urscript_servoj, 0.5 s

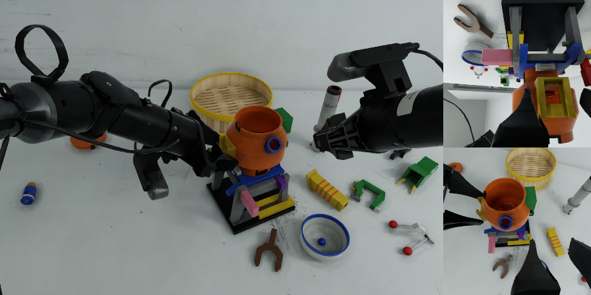R joints 22 78 -62 -1 32 2, 358 -146 228, 64 28 -71, 38 -92 -1, 45. L joints -21 106 -76 -59 38 -96, 402 15 154, 33 -69 -64, 90 43 2, 62. Camera 14 19 515, 74 -1 -67, 0 -100 1
servoj([0.3885, 1.3689, -1.0773, -0.0165, 0.5663, 0.0390]) # right
rq_move(140) # right
servoj([-0.3672, 1.8517, -1.3218, -1.0223, 0.6649, -1.6803]) # left
rq_move(95) # left

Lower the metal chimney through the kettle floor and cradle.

servoj([0.2342, 1.5388, -1.2299, 0.1578, 0.5191, -0.1909]) # right
rq_move(139) # right
servoj([-0.3243, 1.7885, -1.2899, -0.9793, 0.7233, -1.7045]) # left
